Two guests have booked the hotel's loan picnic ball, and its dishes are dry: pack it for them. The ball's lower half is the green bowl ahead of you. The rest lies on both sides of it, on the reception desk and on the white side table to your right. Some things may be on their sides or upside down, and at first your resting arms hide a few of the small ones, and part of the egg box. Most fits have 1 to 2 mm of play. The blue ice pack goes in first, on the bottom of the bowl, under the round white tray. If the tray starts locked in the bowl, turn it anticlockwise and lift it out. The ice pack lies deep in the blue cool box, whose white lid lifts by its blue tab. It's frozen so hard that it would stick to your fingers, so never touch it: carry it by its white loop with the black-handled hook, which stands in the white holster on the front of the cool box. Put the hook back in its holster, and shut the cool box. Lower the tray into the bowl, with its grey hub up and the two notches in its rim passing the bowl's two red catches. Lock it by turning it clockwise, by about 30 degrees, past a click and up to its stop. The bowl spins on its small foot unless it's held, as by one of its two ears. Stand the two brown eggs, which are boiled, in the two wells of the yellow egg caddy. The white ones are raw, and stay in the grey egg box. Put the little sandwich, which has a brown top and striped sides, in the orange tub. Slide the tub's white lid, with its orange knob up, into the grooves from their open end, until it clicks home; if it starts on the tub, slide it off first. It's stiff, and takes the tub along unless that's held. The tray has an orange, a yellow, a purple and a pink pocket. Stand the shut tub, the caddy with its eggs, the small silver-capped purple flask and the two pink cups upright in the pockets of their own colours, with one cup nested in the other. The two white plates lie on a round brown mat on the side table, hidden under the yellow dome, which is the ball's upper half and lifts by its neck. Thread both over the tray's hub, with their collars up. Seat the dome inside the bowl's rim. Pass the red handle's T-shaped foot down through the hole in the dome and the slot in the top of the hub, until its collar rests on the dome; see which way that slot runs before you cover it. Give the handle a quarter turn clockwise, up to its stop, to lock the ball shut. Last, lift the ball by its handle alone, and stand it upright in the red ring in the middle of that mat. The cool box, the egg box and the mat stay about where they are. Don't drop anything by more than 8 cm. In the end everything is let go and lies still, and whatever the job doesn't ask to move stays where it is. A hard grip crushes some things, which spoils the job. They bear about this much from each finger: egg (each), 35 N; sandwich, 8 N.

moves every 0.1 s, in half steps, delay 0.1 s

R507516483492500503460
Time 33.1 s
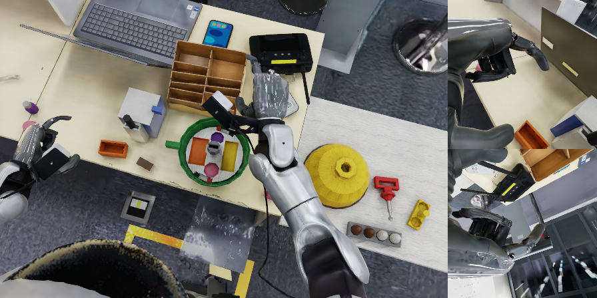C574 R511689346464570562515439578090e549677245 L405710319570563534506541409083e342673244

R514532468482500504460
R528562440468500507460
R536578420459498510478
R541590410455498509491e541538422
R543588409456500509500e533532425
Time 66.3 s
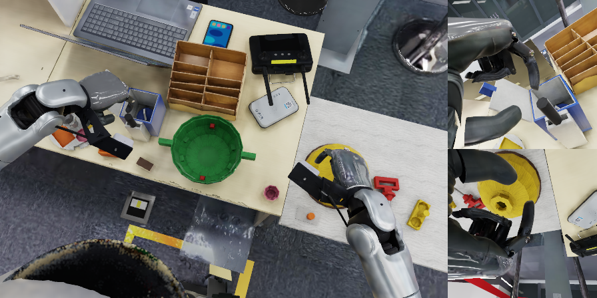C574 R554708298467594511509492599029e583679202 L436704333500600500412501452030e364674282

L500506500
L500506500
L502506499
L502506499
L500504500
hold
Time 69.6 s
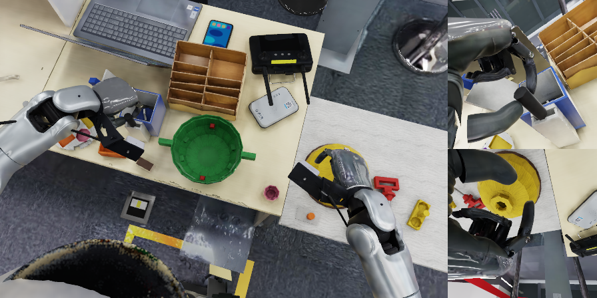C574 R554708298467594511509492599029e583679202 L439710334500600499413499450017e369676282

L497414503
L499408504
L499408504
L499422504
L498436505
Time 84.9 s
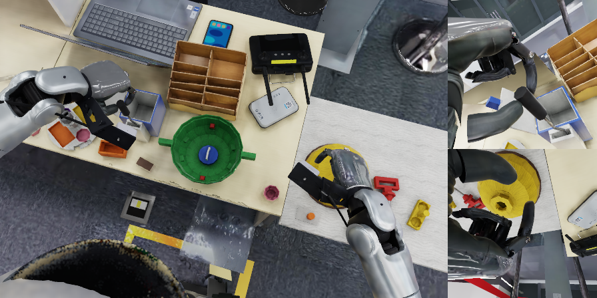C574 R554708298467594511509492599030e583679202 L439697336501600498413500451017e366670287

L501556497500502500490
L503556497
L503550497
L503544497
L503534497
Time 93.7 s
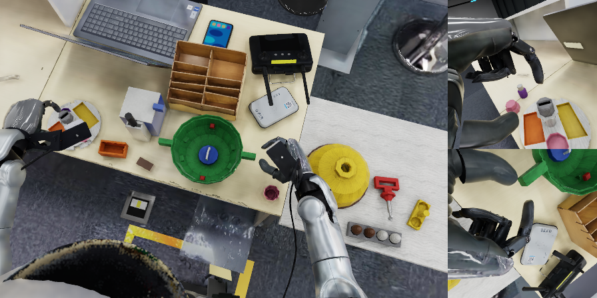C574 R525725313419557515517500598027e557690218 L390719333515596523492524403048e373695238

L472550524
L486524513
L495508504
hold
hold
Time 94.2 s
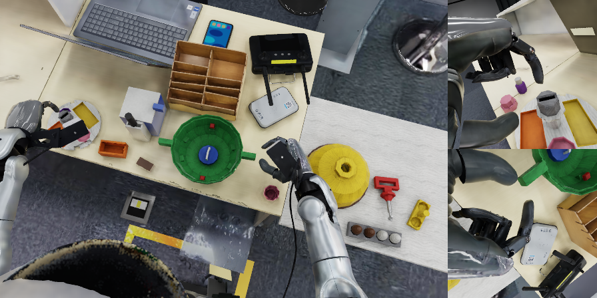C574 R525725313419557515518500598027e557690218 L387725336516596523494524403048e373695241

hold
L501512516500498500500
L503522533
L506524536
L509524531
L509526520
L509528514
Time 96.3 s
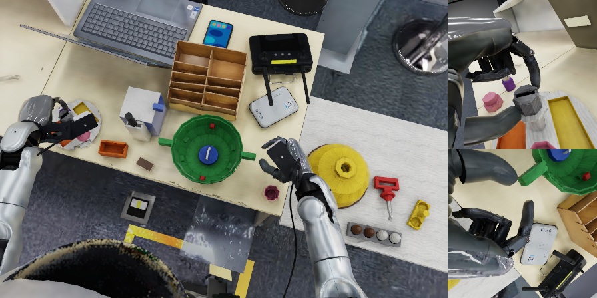C574 R525725313419557515518500598027e557690218 L389734344515596523495525403033e376695248

L499500498500500500471
L498500501
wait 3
R489512499
R477524502
R468528500
R467526503
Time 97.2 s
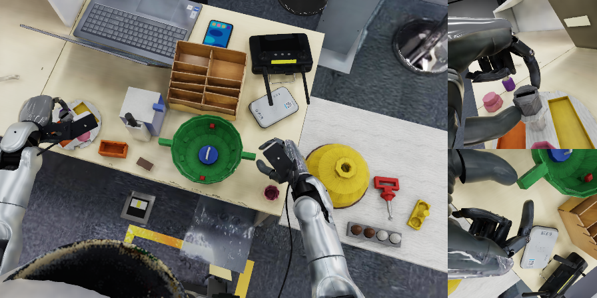C574 R523728313419557515518500598027e555690219 L389734344516596523495524403033e376695248

R470522504
R472516503
R484508501
R494502500
hold
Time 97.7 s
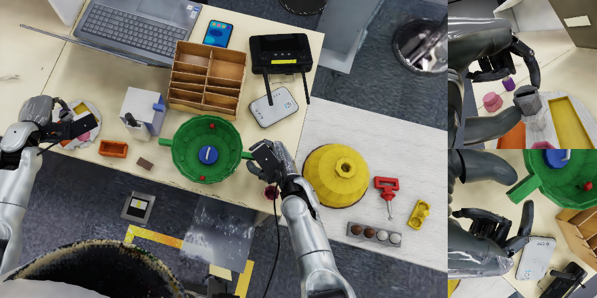C574 R517732314419557515518500598027e550690222 L389734344516596523495524403033e376695249

hold
R497500499499498498475
R497500499499498498475
R500500500500500500491
R500500500500500500491
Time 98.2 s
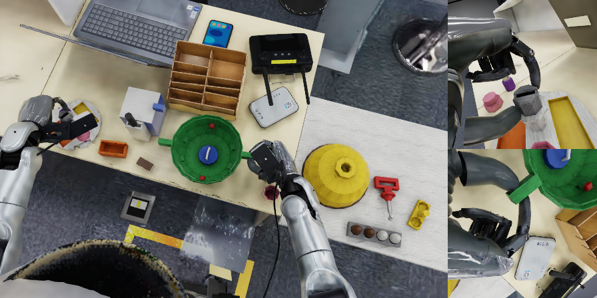C574 R517732314419557514517500598013e550690221 L388734344515596523495524403033e376695248

R500500500500500500491
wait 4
R497500492498508501491 L502480499
R497500484499516503491 L502460499
R490502472499524503491 L518432496502504499490
R486502467501530502491 L535418490500508500490
R481502462501532502491 L549404487502512499490
R481502462499532503491 L554398485502512499490
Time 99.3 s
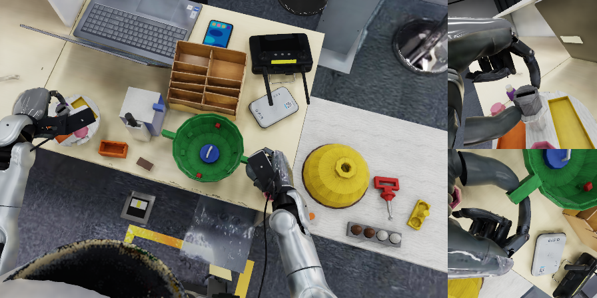C574 R516732308425557532539499592013e545693212 L394717342517596522491523403033e375695248

R481502469499526503491 L559396486502514499490
R483502474499522503491 L561392487504514499490e500494532
R488500485499512503491 L566394488504514499490e510494541
R494500494 L564396489504514501490
L581410485504518499490
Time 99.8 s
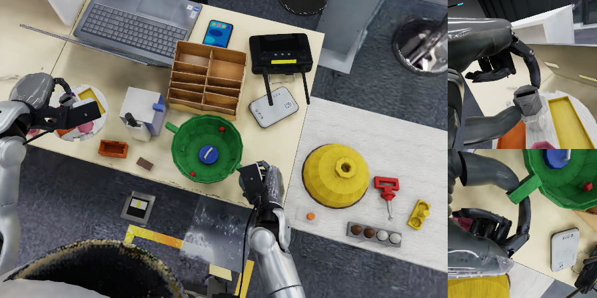C574 R513732303430557543553501585013e538695204 L408692338518597519480522405033e378694254

L599426481503522497490
L610452477503524497490
L616472475505524496490
L617486470501526497490
Re488500496 L617490470501526497490
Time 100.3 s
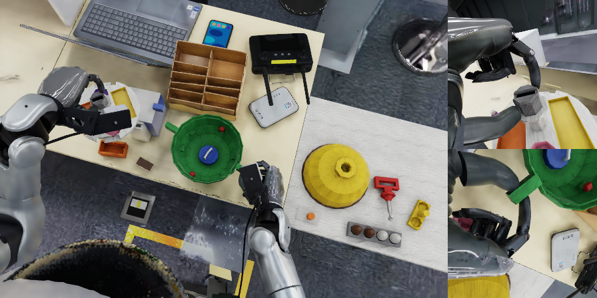C574 R513732303430557543553501585013e537695204 L432683332521596516462524410033e388694262

Re488500496 L615496473501524497490
L615500473501524497490
L613514472501524497490
L611526472501524496490
L601548474499522498490
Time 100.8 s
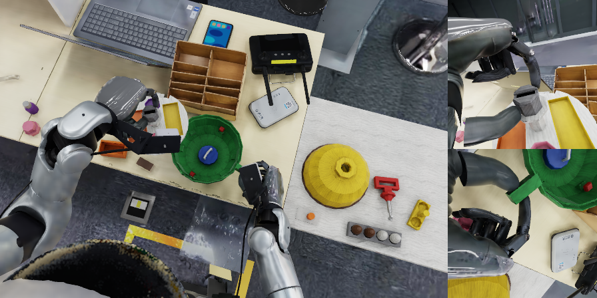C574 R513732303430557543553501585013e536695204 L461686325525596512444524421033e399694265

L593560476499520498490
L587572476497518499490
L583574478498518501490
L567570481500516500490
L550562487499512498490
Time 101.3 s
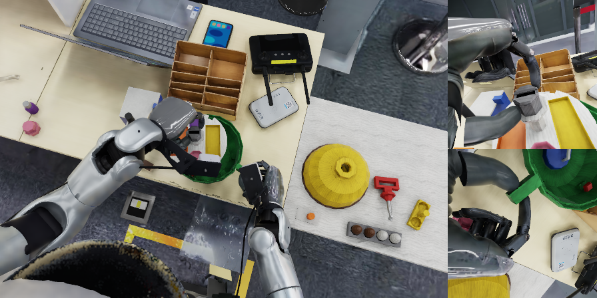C574 R513732303430557543553501585013e536695204 L483703320527596507431524431033e405693265

L526550491
L511538494
L505520496
L504508494
L505498496
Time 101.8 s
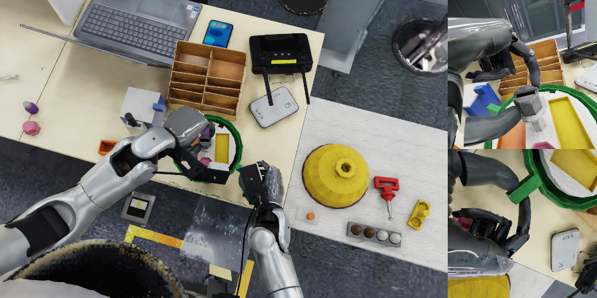C574 R513732303430557543553501585013e536695204 L487713319527596506429524434033e406693264

L505498496
L504498494
L505498496
L503498497
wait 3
L504512499499498503490
Re500500500 L504512499e500498506
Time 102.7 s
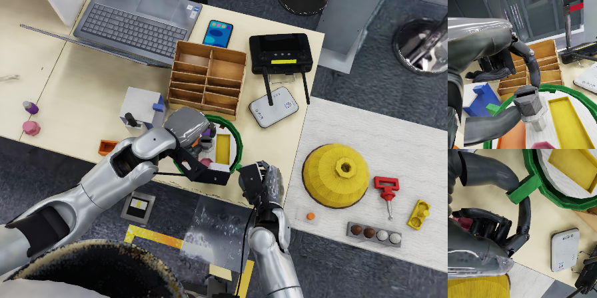C574 R513732303430557543553501585013e536695204 L488714318527596506429524434033e407693264

L506520498497496503490
L501512504
L501506502
hold
hold
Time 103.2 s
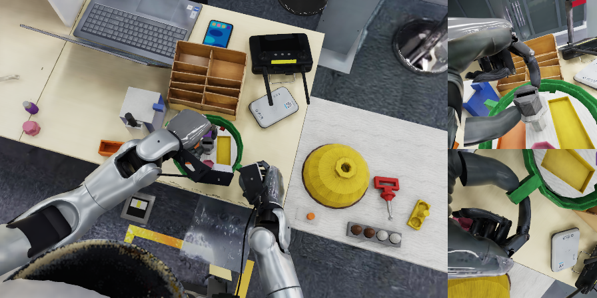C574 R513732303430557543553501585013e536695204 L488716318526597505430522432033e407693264

L502500499499498498490
L503498497
L503498497
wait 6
L501502497
L499504498499500496490
L499510498
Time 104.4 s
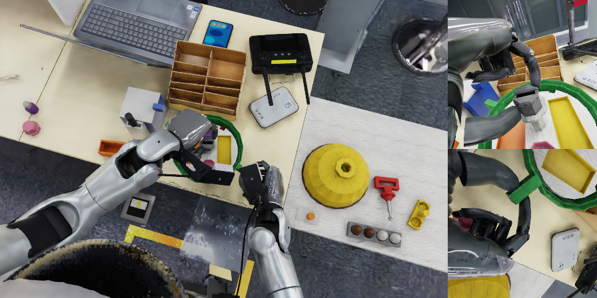C574 R513732303430557543553501585013e536695204 L489716318527596506431523431033e408693264

L499516498
L499520498
L499522496
L499522496
L498522494
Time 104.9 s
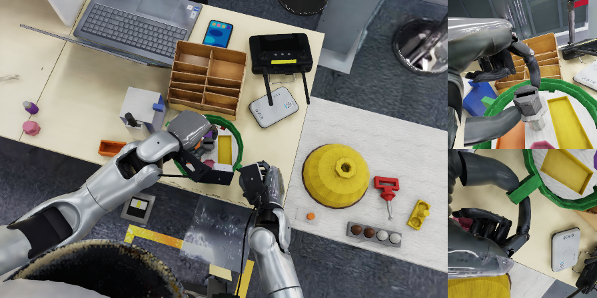C574 R513733303430557543553501585013e536695204 L489718318529596506432525431033e407693264

L498520494
L497518492498502505490e494498508
L497518492498502505490e494498508
L495518493498502505490
L495518493498502505490
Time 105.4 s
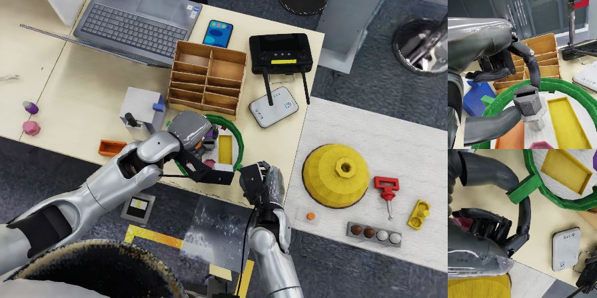C574 R514733303430557543553501585013e536695204 L489718319529595506432526431033e407693265

L495518493498502505490
L495518493498502505490
L495516493498502505490
L495516493498502505490
L495518493498502505490
L495518493498502505490
L495518493498502505490
R496500499 L495516493498502505490
L494506500499504503490
L491496505500506500490
L493496505
L496498506
L496498506
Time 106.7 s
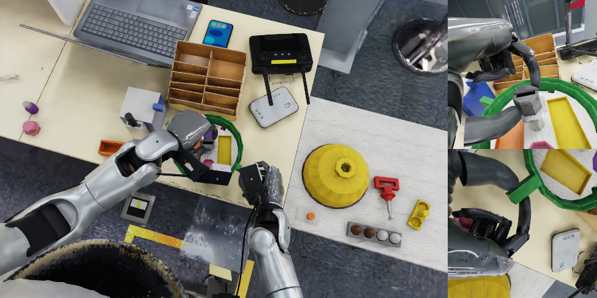C574 R513733303430557543553501585013e536695204 L489718319530595505430525433033e406693265

L496498506
L498500505
L498500505
L498500505
L497500503
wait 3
L498494494497500499490
L499486490497498497490
L497492492
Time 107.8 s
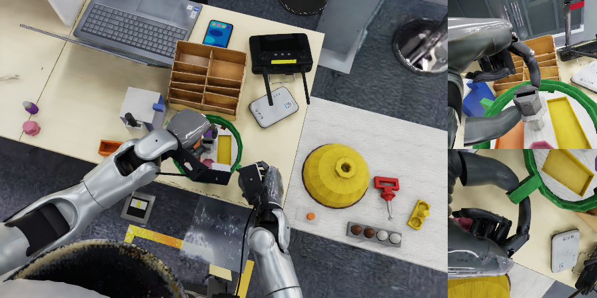C574 R513733303430557543553501585013e536695204 L488716318530595505430526433033e406693266

L499500496
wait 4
L499504498
L501506497
L501512497
L501516497
L503516497
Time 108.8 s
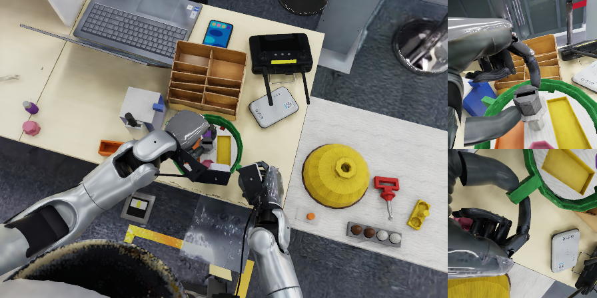C574 R513733303430557543553501585013e536695204 L488717318531595505432526432033e406693265

L503516497
L502516495
L502520495
L500518494
L500516494
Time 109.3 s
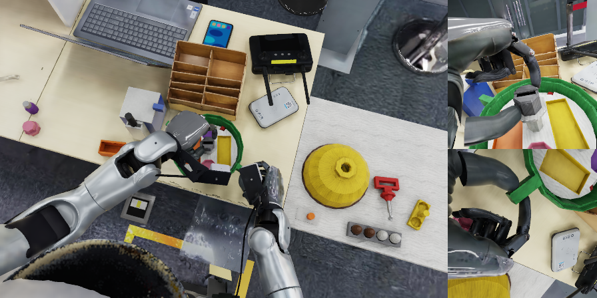C574 R513733303430557543553501585013e536695204 L488719319532594506432527432033e406693264

L499514492
L499514492
L499514492
L499514492
L499514492
L499514492
L499514492
L499514492
L499514492
L499514492
L499514492
L499504492499502503490
L499496492502504499490
L499488492502504495490
L500482494504504492490
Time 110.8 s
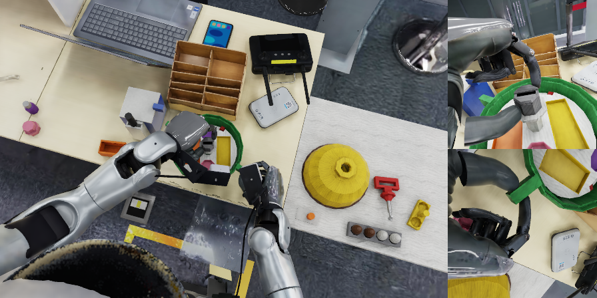C574 R513733303430557543553501585013e536695204 L488718318532594506432528432033e405694264

L501486497502504495490
L502494499
hold
hold
L498500505497502499490
L495502510494504496490
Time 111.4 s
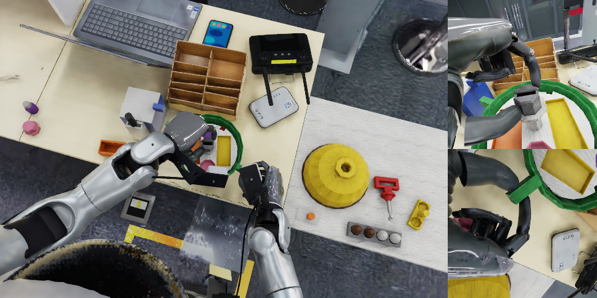C574 R513733303430557543553501585013e536695204 L488717318535593506431530434033e404694264

L494502508
L496500506
L498498505
L498498505
L498498505
L498498505
hold
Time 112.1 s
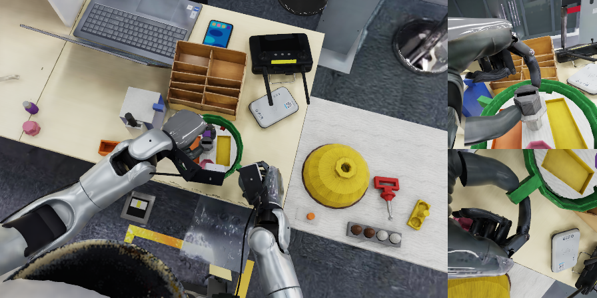C574 R513733303430557543553501585013e536695204 L487717318537593503430530435033e404694265

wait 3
L503500497500498500490
L507498491498496501490
L507504491
L506510492
L502516495
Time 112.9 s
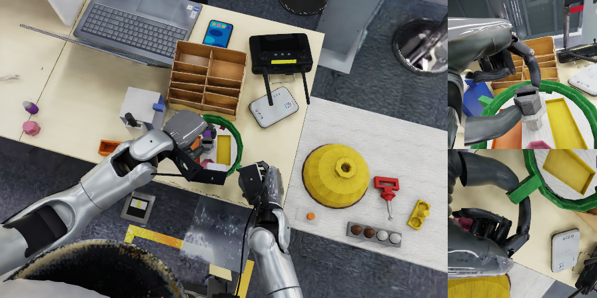C574 R513733303430557543553501585013e536695204 L488717318536593504432530433033e404694264

L504518494
L504518494
L502520493
L501518491
L501516491
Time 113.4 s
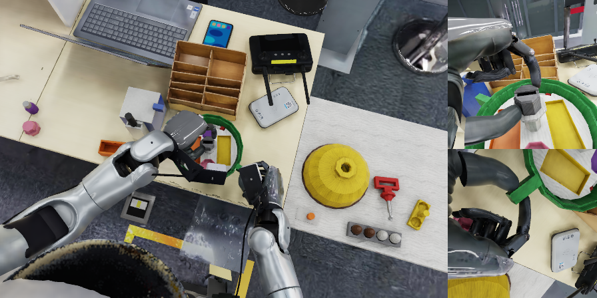C574 R513733303430557543553501585013e536695204 L488719319538592505433531433032e405694264

L501514491
L501514491
L499514492
L499514490
L501514489
L501514489
L499514490
L499514492
L499514492
L499514490
L499514490
L500508494499500503490
L499502498
L497500499500502500490
L496496501500504500490
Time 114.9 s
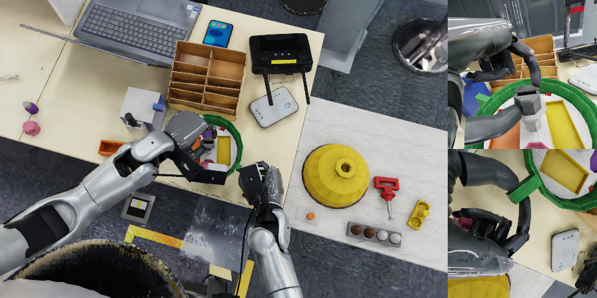C574 R513733303430557543553501585013e536695204 L488719319537593505432531433032e405694264

L499498503
hold
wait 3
L499504498
L499508498
L499512498501500497490
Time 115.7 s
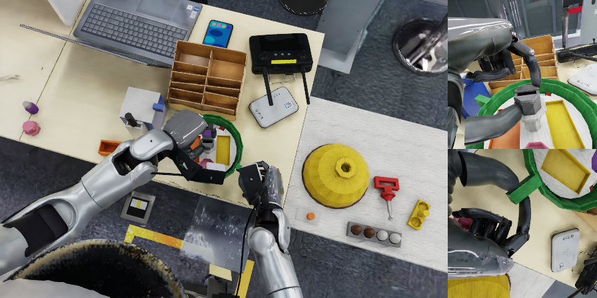C574 R513733303430557543553501585013e536695204 L488719319538593504431531434032e404693265

L499514496503500497490
L498516494503502497490
L496518495504502499490
L496512495
L499506496
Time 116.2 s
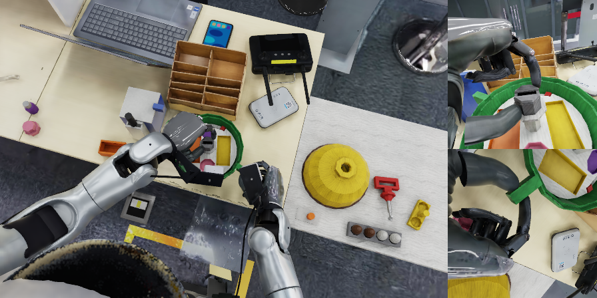C574 R513732303430557543553501585013e536695204 L488721319540591507432535436032e404694264

L499504498
L499504498
L499504496
L499504496
L499504498
L499504498
L499504498
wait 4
R505500507500494500491 L499502498500508500490
R508500512500486500491 L499502498500516500490
R510498518502484499491 L498502501498520501490
R510498518502484499491 L498502501498522501490
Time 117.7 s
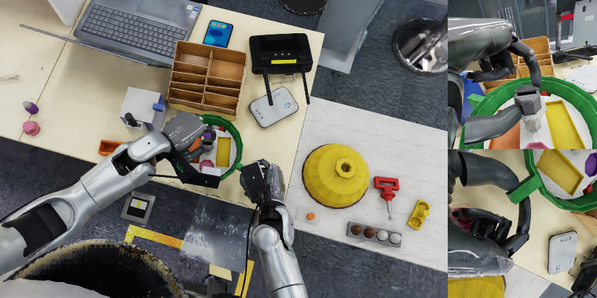C574 R514733304427556539548501588013e538695206 L487721319541591504428536440032e403693266

R511498519500484500491 L498502501501522502490
R513498519499484498491 L499502503501520502490
R511498519501484497491 L499502503501520502490
R512498521502484499491 L498502501501522502490
R512498521500484500491 L498502501501522502490
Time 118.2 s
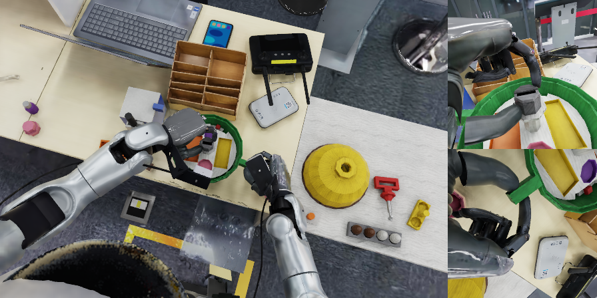C574 R516733309422556526532501595013e545693212 L487721319541591496417536457032e402690272

R512496521500486500491 L499502503501520502490
R509496514502492499491 L499502503500512500490
R505496509
R504496505
R506496504
